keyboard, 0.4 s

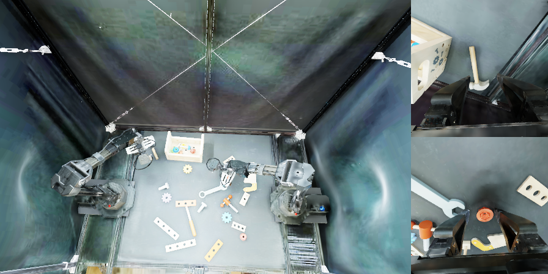R 151 1232 342, 1 100 1, 42 -1 91, 51. L -311 1147 477, 5 100 8, -91 8 -41, 52. Camera 1246, 1 90 44, 100 -2 0

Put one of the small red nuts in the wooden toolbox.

R> d1 f1 x51
